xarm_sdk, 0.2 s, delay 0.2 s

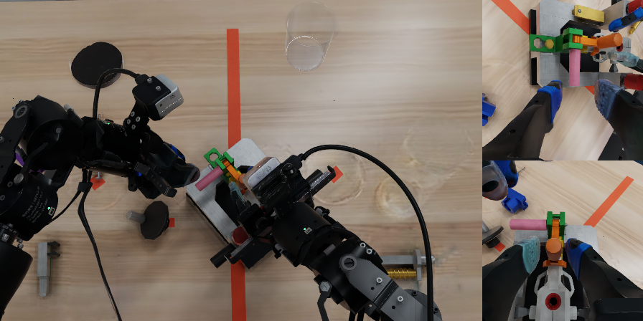R 323 -14 124, 68 54 -49, 62 -78 1, 24. L 337 56 137, 1 -66 -75, -69 -54 48, 28. Camera 129 -4 816, 30 -1 -95, -4 -100 0
right.set_servo_cartesian([323.4, -13.9, 124.0, 178.5, -60.4, 39.8])
right.set_gripper_position(217)
left.set_servo_cartesian([336.9, 56.5, 136.7, 147.5, -27.6, -35.5])
left.set_gripper_position(251)

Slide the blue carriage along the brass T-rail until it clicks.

right.set_servo_cartesian([300.4, -34.5, 139.1, 177.7, -60.1, 40.0])
right.set_gripper_position(224)
left.set_servo_cartesian([336.9, 61.0, 137.0, 148.0, -27.0, -34.8])
left.set_gripper_position(260)
